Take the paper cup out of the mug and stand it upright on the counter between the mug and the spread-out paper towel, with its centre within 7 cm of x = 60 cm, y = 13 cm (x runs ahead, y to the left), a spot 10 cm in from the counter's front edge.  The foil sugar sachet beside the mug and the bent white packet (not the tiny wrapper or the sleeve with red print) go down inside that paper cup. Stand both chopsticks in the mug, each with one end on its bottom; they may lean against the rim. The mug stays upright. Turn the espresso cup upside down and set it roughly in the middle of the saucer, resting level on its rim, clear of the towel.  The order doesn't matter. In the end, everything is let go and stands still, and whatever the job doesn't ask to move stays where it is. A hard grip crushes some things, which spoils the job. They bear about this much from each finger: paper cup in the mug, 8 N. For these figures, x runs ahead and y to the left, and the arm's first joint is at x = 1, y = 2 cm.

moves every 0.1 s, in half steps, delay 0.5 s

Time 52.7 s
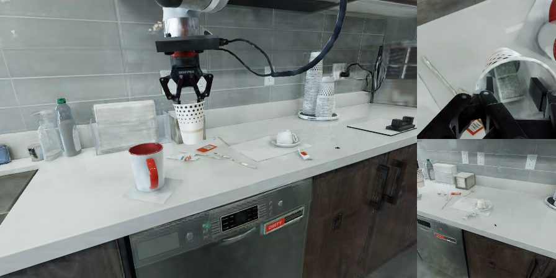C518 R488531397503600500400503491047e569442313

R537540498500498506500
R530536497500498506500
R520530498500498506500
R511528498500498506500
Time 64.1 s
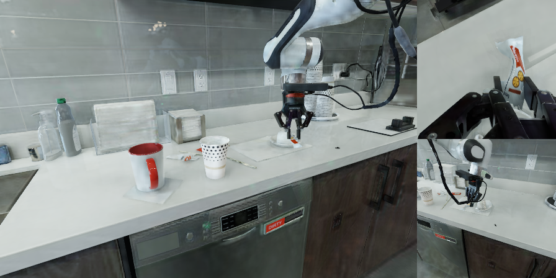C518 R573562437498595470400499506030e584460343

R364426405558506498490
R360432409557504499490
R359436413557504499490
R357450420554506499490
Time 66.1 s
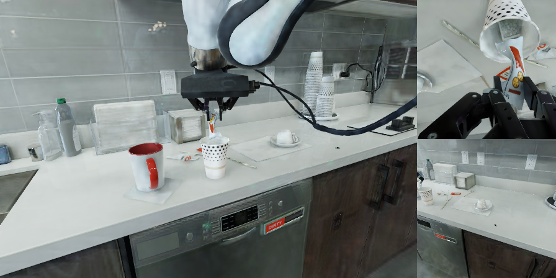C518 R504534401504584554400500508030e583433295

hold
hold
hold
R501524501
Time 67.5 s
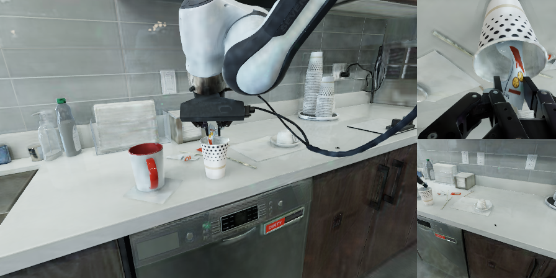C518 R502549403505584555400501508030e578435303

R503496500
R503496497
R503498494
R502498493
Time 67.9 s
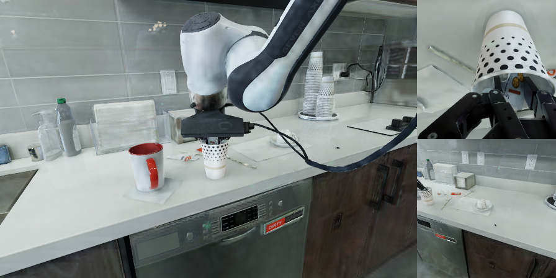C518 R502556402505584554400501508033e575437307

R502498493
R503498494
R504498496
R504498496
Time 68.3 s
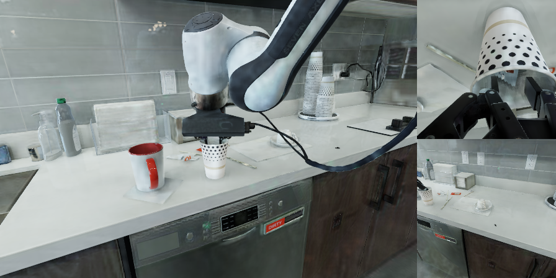C518 R502556403504584554400500508037e575437307

R503500497
hold
hold
hold
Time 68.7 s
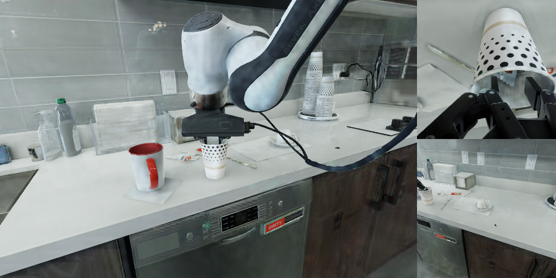C518 R502555403504584554400500507037e575437307

hold
R500476500
R500452500
R504428510487490498490
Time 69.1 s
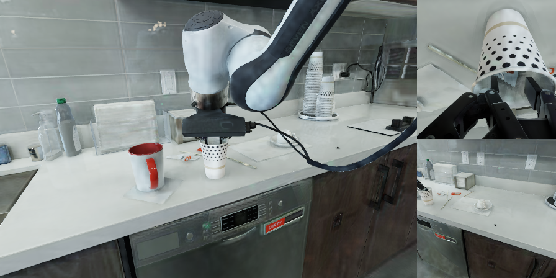C518 R502555402504584554400500507037e576437306

R507432513482486498490
R513424523473476495492
R515440525476478495500
R520466542468470492500
R516488540469470493500
R518506557458462490500
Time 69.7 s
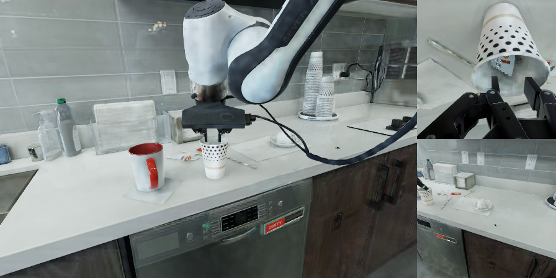C518 R502551402502584554400498507036e577436305

R511514553463466493500
R509534568452456490500
R510554578442448485500
R510576589433440478500
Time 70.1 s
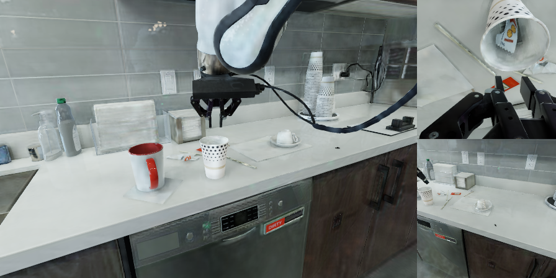C518 R505540405497591542400499495027e581434301

R507592601430436475500
R502614599432436474500
R495630595434440474500
R483600579454456486500
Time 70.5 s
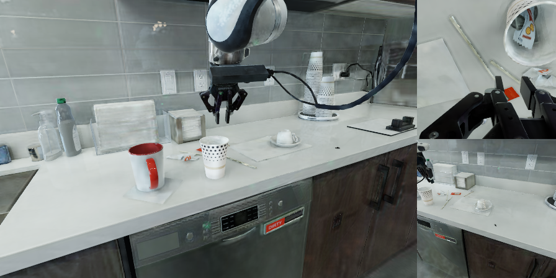C518 R509540410496596527402501481027e580435305

R478578576473470492500
R478556559483480497500
R486536532487486498500
R487524518490490498500
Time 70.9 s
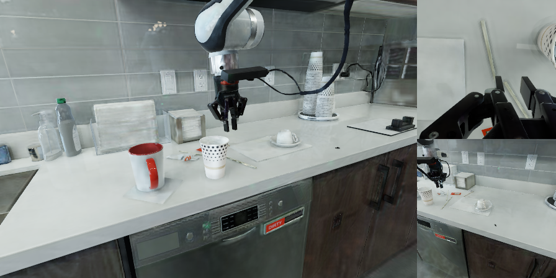C518 R518552420512599491414505449027e571449327

R491516511492492500500
R493510507493494501500
R494508505493496501500
R496510504493496501500
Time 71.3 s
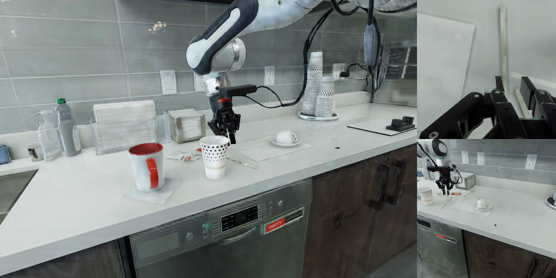C518 R517565428520596479422503437027e564468343

R494510505496496501500
R494508505
R496502504
R498496504
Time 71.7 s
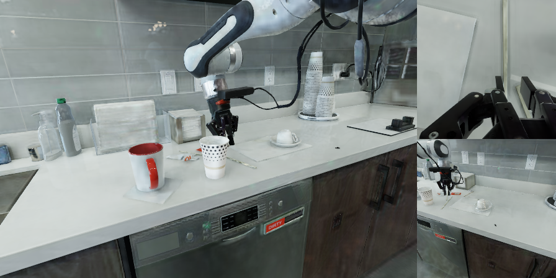C518 R516566429521595478424502435027e563472345

R501494501
R503494500
R503498497
R503500497
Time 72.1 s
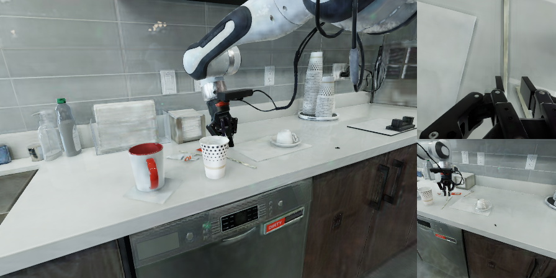C518 R516568429522595476425501434027e562475346

R503500497
R502500496
R502500496
R502500496
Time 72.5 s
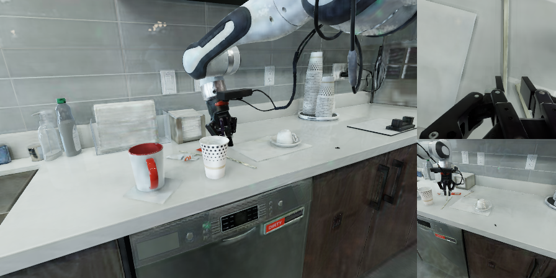C518 R515568430521595477425501434027e562475347

R502500496
R503500497
R503500497
hold
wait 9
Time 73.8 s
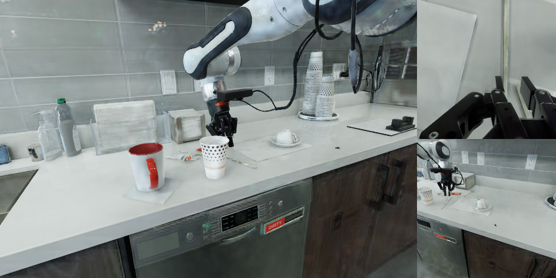C518 R516568430521595476425500434027e562475347

hold
R504514496
R509524489
R510524488
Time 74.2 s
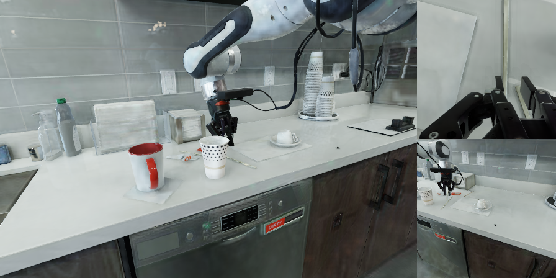C518 R516567429522595476425500434027e562475346

R509526489
R507522493
R504522496
R503520497
R501520499
R501518499
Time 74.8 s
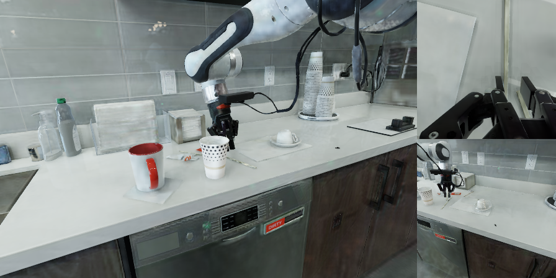C518 R517570428521595476425500434027e563474346

R503518500
R501514501
R503510503
R501504504
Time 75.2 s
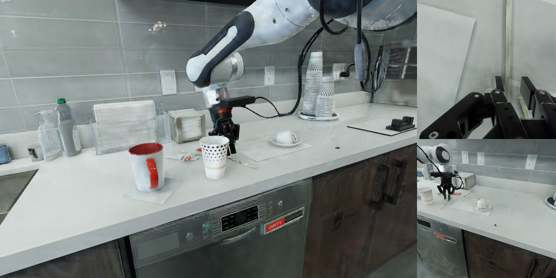C518 R518574427521595476425500434027e563473346

R500502506
R498500504
R498500504
R498500504
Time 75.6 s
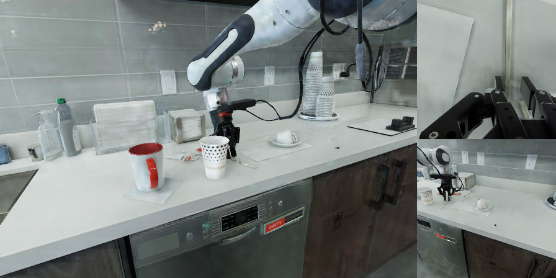C518 R518576426521595476425500433027e563473346

hold
hold
R500502503
R500504503
R499506501
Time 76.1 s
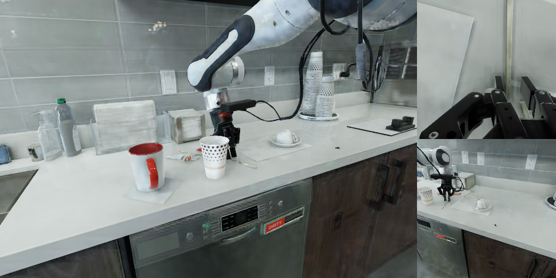C518 R518577427521595476425500433027e563473346

R499508501
R499508501
R499510501
R497512500
R497512500
R497512500
R497514500
R497514500
R497514503
R497514503
R497514503
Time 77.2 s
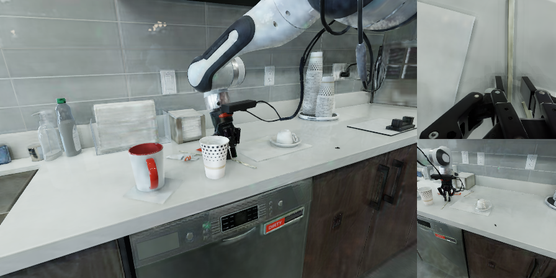C518 R518577427521595477425500434027e563473346

R497516503
R497518503
R497520503
R497522503
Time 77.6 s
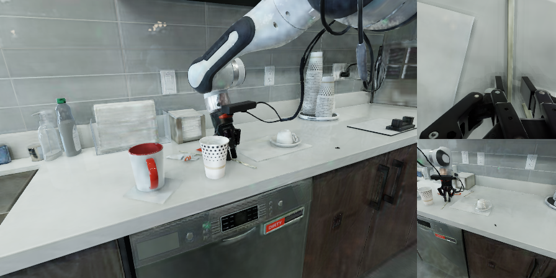C518 R518578427521595476425500434027e563473346

R497524503
R500500500
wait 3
R500502500500500500478
R500502500500500500478
R500502500500500500481
R497502497500500500490
R497502497500500500494
R497502497500500500495
R497502497500500500495
R497502497
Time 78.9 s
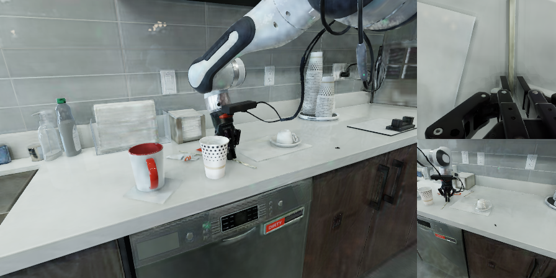C518 R519578427521595477425501434011e563473346

hold
hold
hold
hold
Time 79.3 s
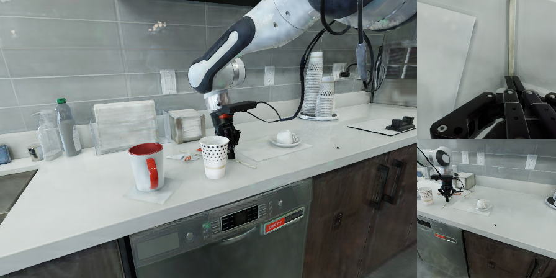C518 R519578427521595477425501434005e563473346

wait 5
R499478499
R497452497
R482408487501494504496
R468366478504490507496
R448340459511474515496
R434330441515458522496
R423338427520444530496
R421350421524434538496
R419366417524428546496
R419374414522422550496
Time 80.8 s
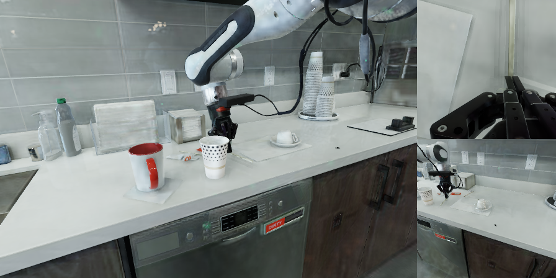C518 R515569427520596481426502432005e563468343

R418384412518418554496
R417388414515416557496
R408394416511416561496
R402400419508416561496
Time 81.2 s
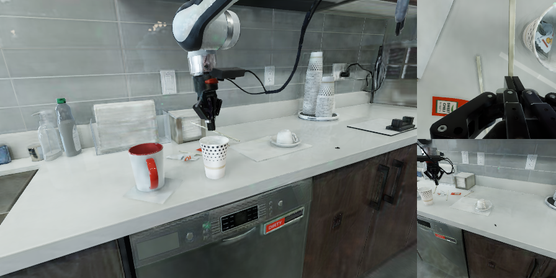C518 R499546419507600496445500416005e567453330

R391408419502416564496
R381416420498416562496
R374442418491418561496
R368464418485418558496
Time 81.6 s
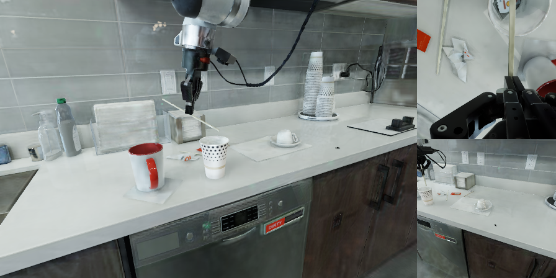C518 R483530406478598501482497402005e574442317

R393498444487436545496
R419522475489454535496
R449514498492472524496
R467492509495480518496
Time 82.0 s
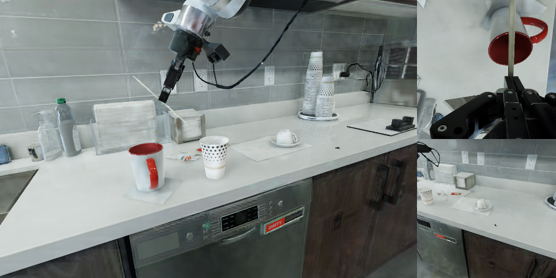C518 R467519392452587487521497402005e576439313

R475468515498486516496
R480456513500488514496
R481454509501490513496
R483456508501490513496
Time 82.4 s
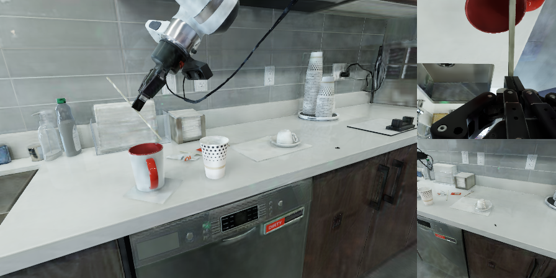C518 R454524381444576468546497411005e573443319

R487464509500490511496
R490476510498494507496
R494488508
R496498504
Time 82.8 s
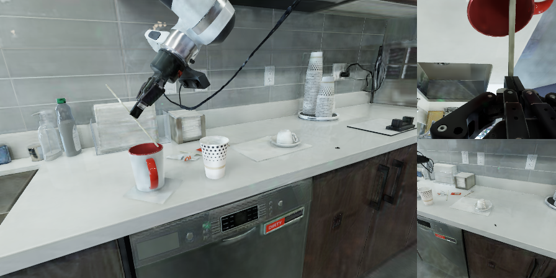C518 R452527382443575466549497413005e572445322

hold
hold
hold
hold
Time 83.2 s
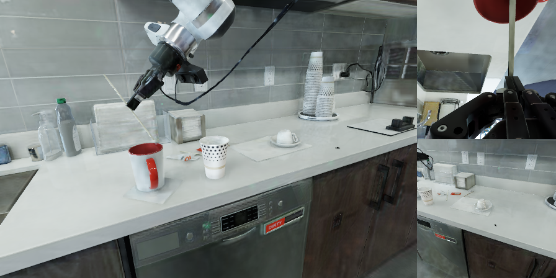C518 R451522382441572463552499415005e572446323

hold
hold
R502526496
R502554496
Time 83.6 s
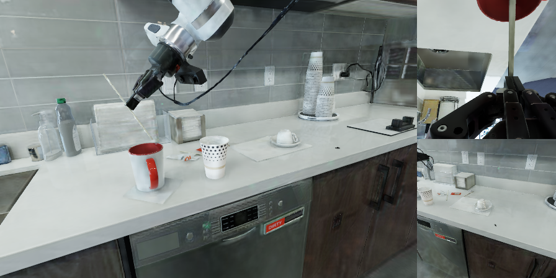C518 R450522383441571462553499415005e572447325

R500584494
R499600499
R496598501
R496572501
R494558503506502500496
R494546503507502502496
R496544501506502500496
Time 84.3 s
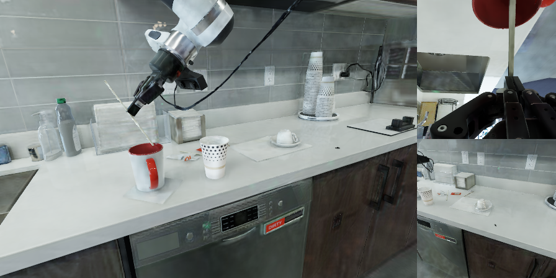C518 R451525382442571461553498415005e572447325

R497542500506504500496
R496540501506504500496
R496536501506504500496
R497534500506502500496
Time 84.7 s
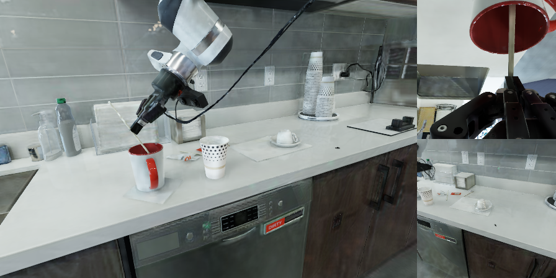C518 R451538382442571460554497416005e570450329

R499534501506502500496
R499534501506502500496
R497528503506504500496
R497522503504504499496
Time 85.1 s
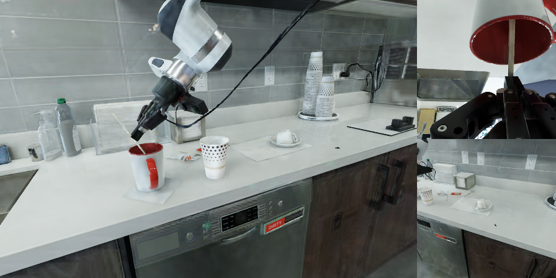C518 R451542382441571461553497416005e570451330

R496516501504504499496
R497514500506502497524
R497514500507502499524
R497514503507502499523
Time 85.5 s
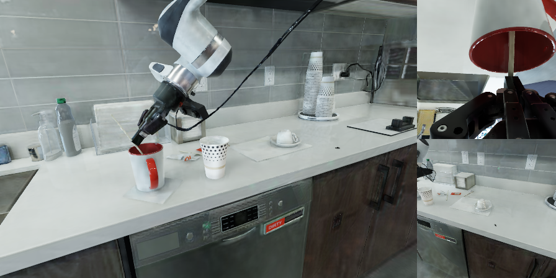C518 R451545382441571461554498416005e570452331

R500512500504502499513
R503508500
R504506502
R504502502
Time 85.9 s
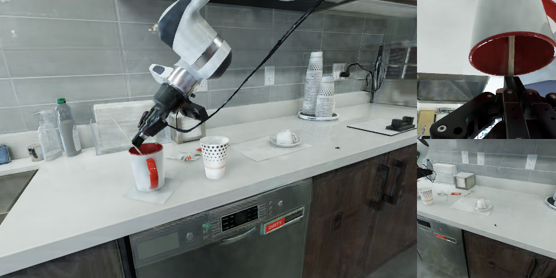C518 R450546382441571461553498416010e569453332

hold
hold
R501496499
R501496499
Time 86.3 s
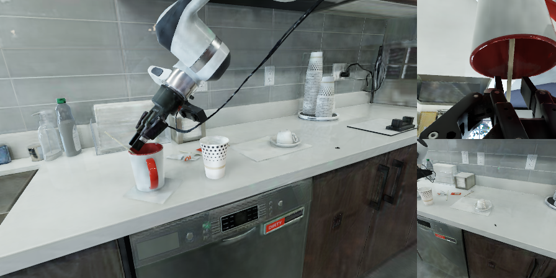C518 R450548382441572463553499415028e569453331

R501496499
R501496499
hold
hold
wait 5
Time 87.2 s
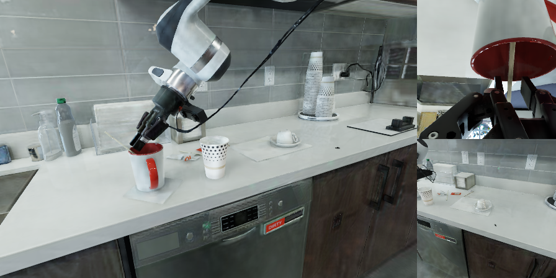C518 R450548382441572463553499415028e569453331

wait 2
R515480510
R532462519
R560440540500510497500
R586424557502520496500
R611442577503540489500
R627466589502554482500
R628502596501568477500
R624528600499576476500
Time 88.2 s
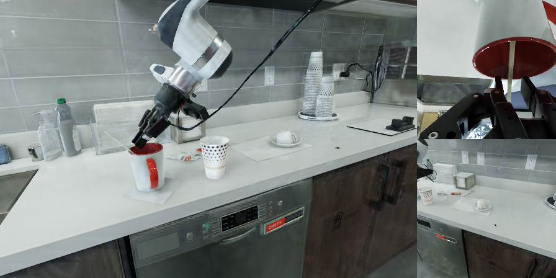C518 R452546384441572464552500414028e570451330

R616552600498580474500
R610566600497582476500
R601580600495580474500
R593588599495576474500
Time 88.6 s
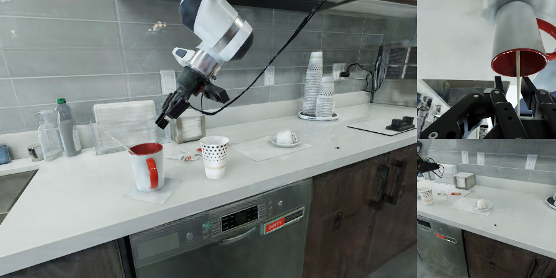C518 R467537398439576478535502406028e575445324

R575602594492570477500
R556616592492564480500
R527616573493548487500
R502610558495532491500
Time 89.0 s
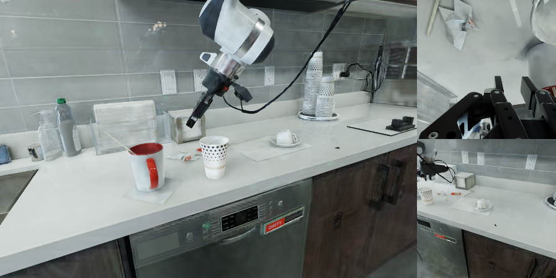C518 R486543415444583503496500400028e578442320

R483578540496518496500
R476546530499508499500
R475524526
R478514520
